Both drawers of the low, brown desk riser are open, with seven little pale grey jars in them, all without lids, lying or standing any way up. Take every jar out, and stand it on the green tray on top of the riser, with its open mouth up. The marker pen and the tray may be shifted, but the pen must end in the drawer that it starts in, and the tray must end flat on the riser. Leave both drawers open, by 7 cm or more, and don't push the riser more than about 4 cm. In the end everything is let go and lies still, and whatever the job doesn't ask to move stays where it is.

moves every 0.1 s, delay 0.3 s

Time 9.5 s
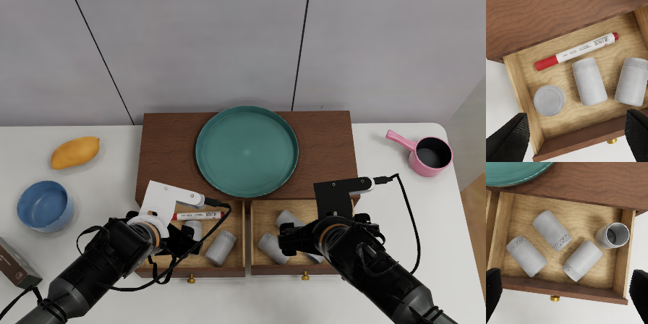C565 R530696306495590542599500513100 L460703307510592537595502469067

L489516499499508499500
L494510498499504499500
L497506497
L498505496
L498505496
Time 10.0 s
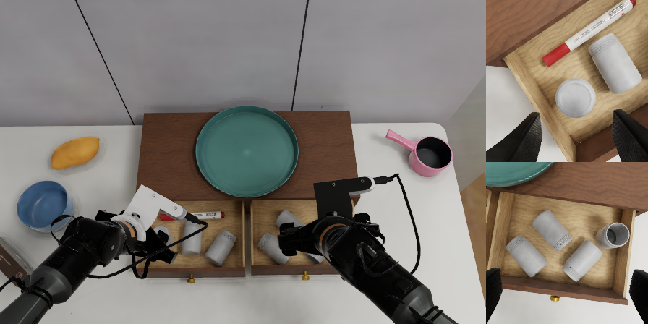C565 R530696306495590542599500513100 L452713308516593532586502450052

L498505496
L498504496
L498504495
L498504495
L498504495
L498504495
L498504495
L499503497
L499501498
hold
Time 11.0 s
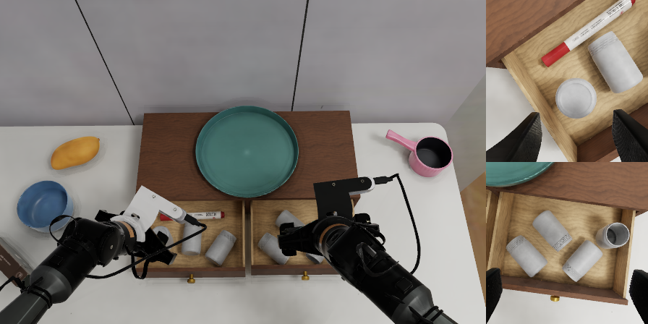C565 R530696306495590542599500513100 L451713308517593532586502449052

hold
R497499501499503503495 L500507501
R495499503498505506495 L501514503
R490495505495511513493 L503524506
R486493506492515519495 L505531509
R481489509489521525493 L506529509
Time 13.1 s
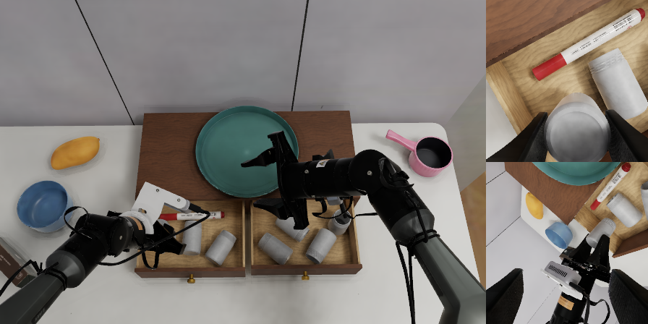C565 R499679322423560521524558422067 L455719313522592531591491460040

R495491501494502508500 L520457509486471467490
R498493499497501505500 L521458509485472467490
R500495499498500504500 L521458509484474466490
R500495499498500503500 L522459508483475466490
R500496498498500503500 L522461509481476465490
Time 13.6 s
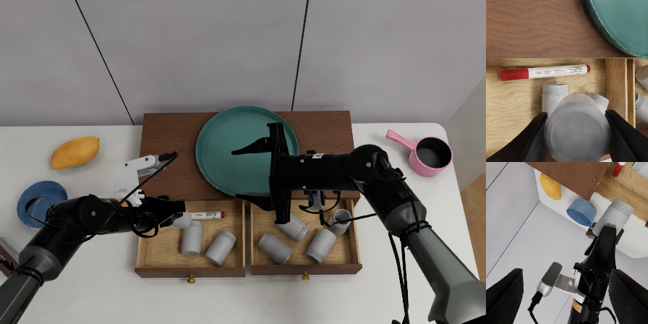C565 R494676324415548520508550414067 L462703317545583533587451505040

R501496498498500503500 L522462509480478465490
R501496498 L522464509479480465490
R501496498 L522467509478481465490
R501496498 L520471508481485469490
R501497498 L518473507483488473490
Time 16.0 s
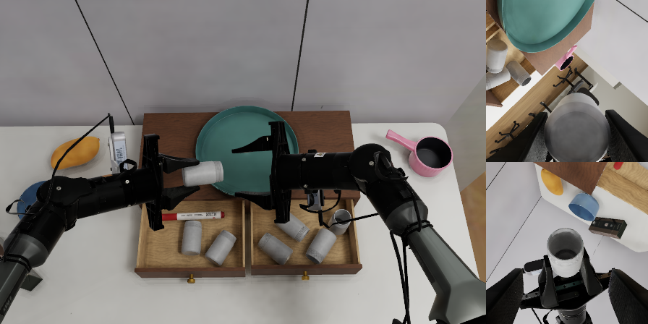C565 R494675324413546519506548412067 L476679326580545540502431572040

L502496499
L502496499
L502496499
L502496499
L501497499
L501498499
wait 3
R494503502500499500500
R489506504501498501500
R479511507501497501500
R472515511502497501500
R470515511502498500500
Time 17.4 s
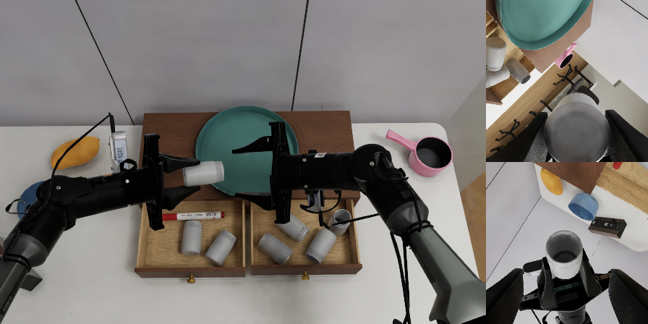C565 R493675324413546519506548412067 L476679326581544539502431572040

R473513510
R479510509502500500487
R483507507502500500487
R488505505502500500465
R492503504502500499471
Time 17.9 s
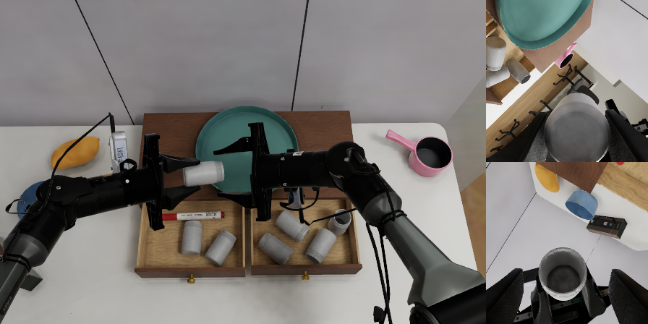C565 R485680326412545516508547412064 L476679326581544539502431572040

R495502503503500499484
R495502502502500499488
R495502502502500499488
R495502502502500499488
R495502502 L500500500500500500526
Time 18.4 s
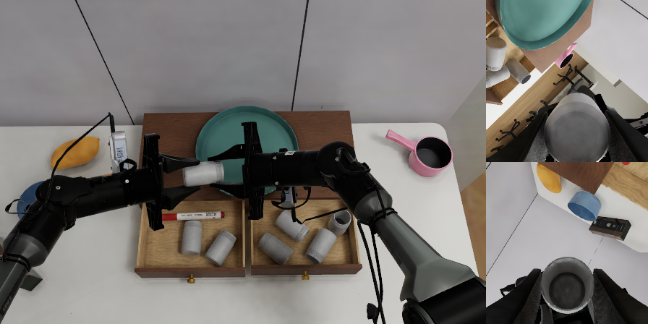C565 R482681327412544517507547412039 L476679326581544539503431572040

R495502501 L500500500500500500526
R495502501 L500500500500500500518
R496502502
R496502502
R496502502
R496502502
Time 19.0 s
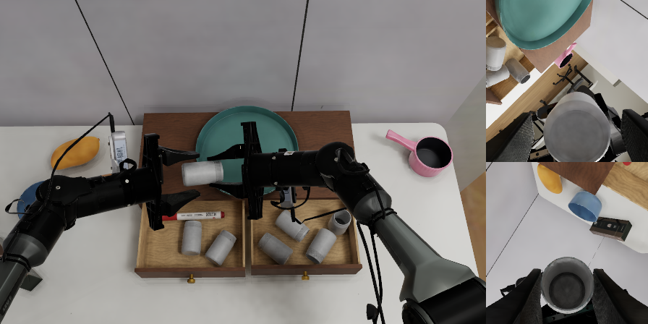C565 R482681328412544517507548412039 L476679326581544539502431572065

R500503504505499497490 L494497496501502501500
R505504506509498495490 L487495493502503503500
R516506512517496490490 L481506490504509511500
R524507518523495486490 L477519490506514518500
R530509523529492481490 L480535490508521526500
R534510528533491478490 L483546490508525530500
R534511530535489476490 L486553492508529533500
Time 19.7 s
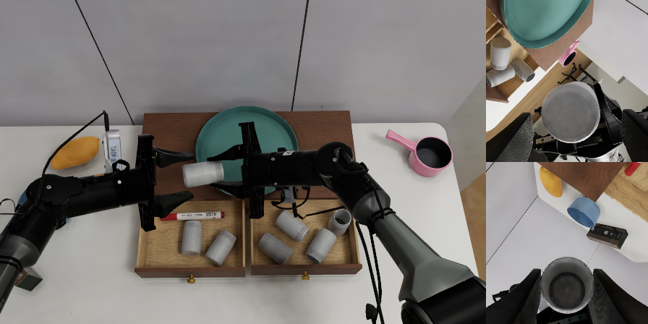C565 R483682329414547518513556418039 L473678324581546536509429570065

R533514531535487474490 L489555492508531533500
R531514532534486473490 L492554493508533532495
R529515533533485472490 L492553494507533531495
R527514534532485471490 L492551495507533530493
R525513535532484470490 L492550496506532529495
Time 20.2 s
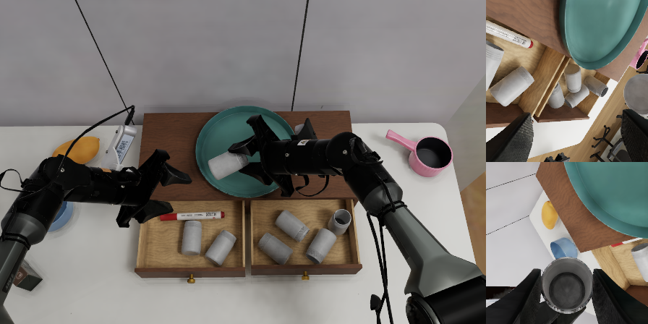C565 R494687338425559529543577453039 L467693322566573517558435549064

R522512536531483469490 L493543498505528525500
R519512536530483469490 L494538499504525522500
R515511536529482468490 L495527499502518516500
R513511537528482468490 L496520499501513512500
R509509536527482469490 L496513499501507507500
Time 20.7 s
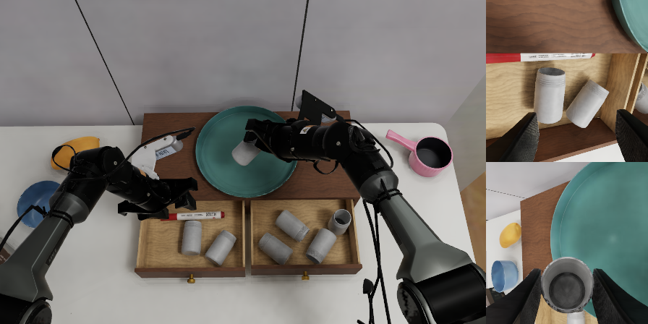C565 R503692351440569540576565499039 L465711320539592500591461512056

R506509536526482469490 L497508500501504504500
R504507532523485473490 L498506500500502503500
R503504529520487476490 L498506499
R502501521514491483490 L498506500
R502499516511493488490 L498506499
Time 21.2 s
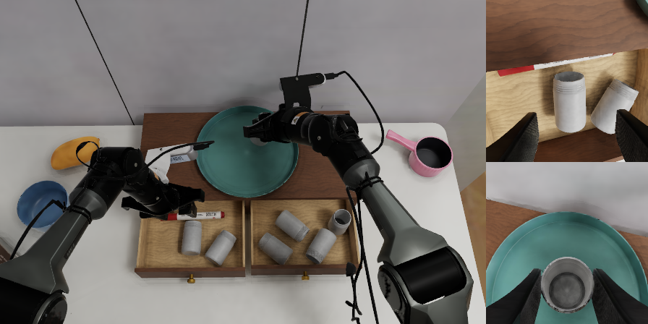C565 R507698365457573553589525537039 L464716320529596498596471499056

R501498510507496493490 L498506499
R500496507505498496490 L498506499
R500496505504499498490 L498506499
R500496504503499499490 L498506499
R500496504503500499490 L499505499
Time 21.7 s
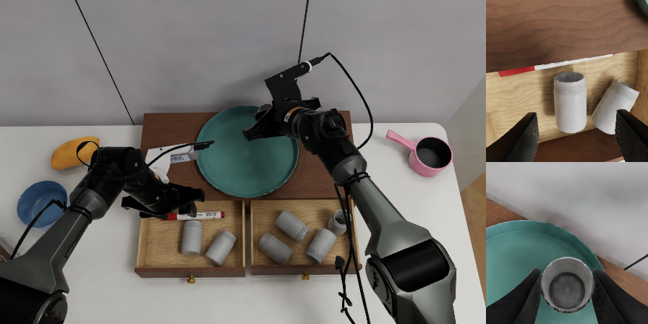C565 R508700371464573558587503549039 L464716320529596498596471498056

R500496504 L500503499
R500496503 L500502500
R499496503
R499496503
R499496503
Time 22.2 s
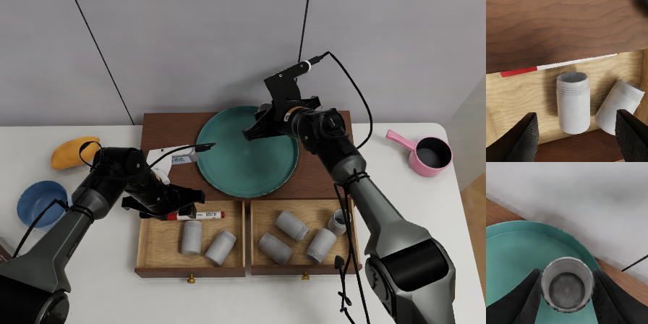C565 R508700371465573559587502550039 L464717320527596497596473497056

R500496503
R500496504
R500497503
R500497503
R500497503
R500497502
R500497502
R500497502
R500497502
R500497502
R500498502
R500498502
R500497502
R500497502
R500498502
R498502506 L502508499499501500500
R496506510 L505516498497501501500
R495514511 L509531495495501501500
R495521509 L512542494494501501500
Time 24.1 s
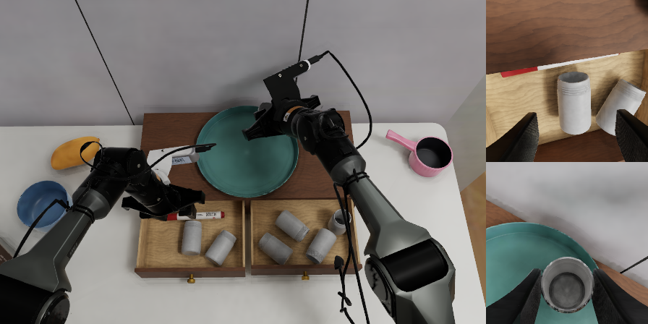C565 R508700371465572560587501550039 L464717320527596497596473497056

R497521506 L512542495496500500500
R498518504 L511538495
R499511502501500501517 L509528496
R499505502501499500517 L508520497
R499504500500499500512 L505511498500499499491
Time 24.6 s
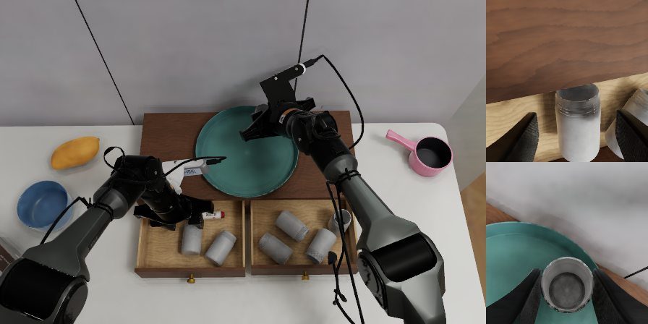C565 R506707374465572560587501550039 L467730318524597490597476497056

R500503500 L504506498500499499491
L502503498500499499495
R501502501 L502502498
R501502501 L501502498
R501502500 L501501498
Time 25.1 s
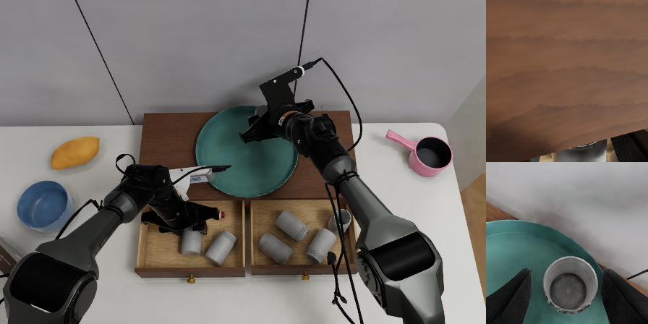C565 R506708375465572560587501550054 L469736317524597490597476497048

R503493496 L501501498499499499478
R505484492 L502501498499499499478
R509478477497498499500 L501501499499499499488
R512474464494497498500 L501501499499499499488
R514484446488495496500 L502491499501499498488
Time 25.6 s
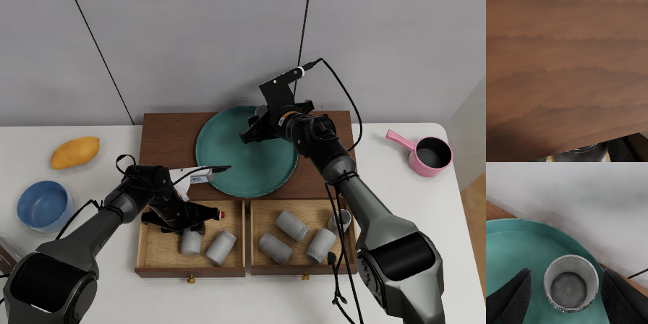C565 R506708374465572560587501550054 L469737317524597490597476497039

R515495434484493494500 L502481500502498498490
R514509426481491493500 L502464502506498496490
R512517423479489494500 L502449502509497495490
R509523423478488494500 L505436508517497493490
R508526424478488495500 L508430515523497491490
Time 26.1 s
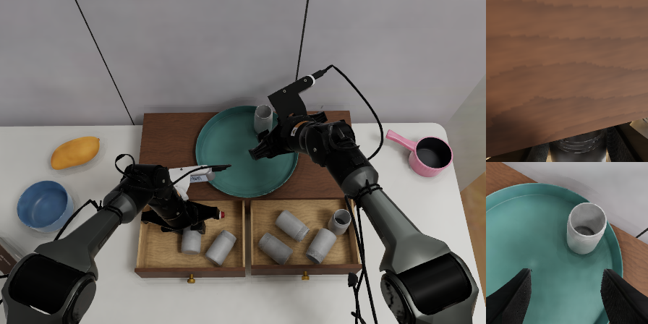C565 R511701356465580549584503554054 L469734318525597492597475497039

R508528426477488495500 L512433525530498489490
R507529429477488496500 L514439535535499488490
R506526438480489496500 L516450541537499489490
R505523447482491497500 L517458544538499491490
R503516462487493498500 L518471546537499494490
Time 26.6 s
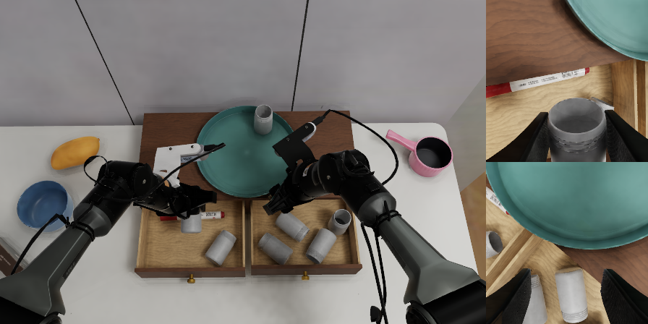C565 R516710326468593517576514564054 L472710324534592519594467491039

R502512473490495499500 L517480547536498496490
R501506484494497500500 L516484548536497498490
R500503490497498500500 L515487548535496500490
R500502493 L515487548536495502490
R500501494 L514485548536493503490
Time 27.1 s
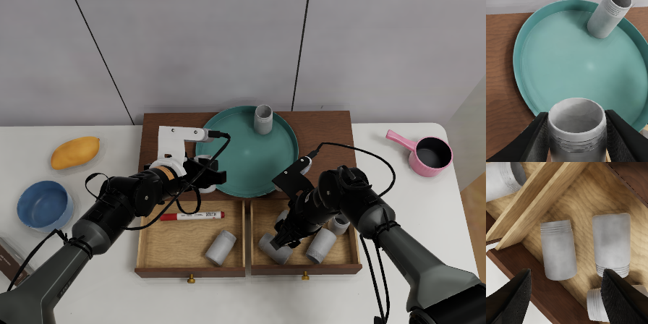C565 R519717311471596497571524567054 L479697342541568560591469473039

R500501495 L513485546536492503490
R500501495 L511485544535490503490
R500501495 L508489537531491502490
R500500495 L505494530527491501490
R500501495 L502497520519494500490
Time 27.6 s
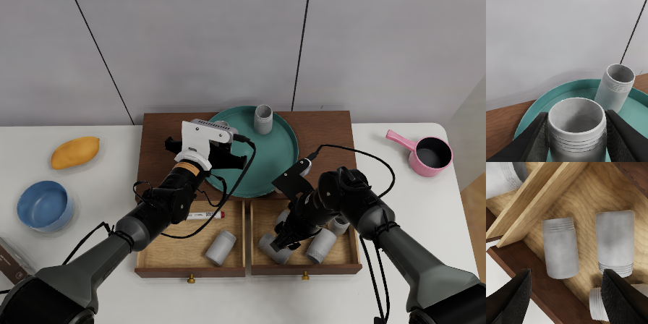C565 R519718310471596496570524567054 L486697360535536587594489467039

R500501495 L499499512512496499490
R500500495 L498495506507497499490
R500500495 L499491504505498499490
R500501495 L499489503504499499490
R500501495 L498489502504499499490
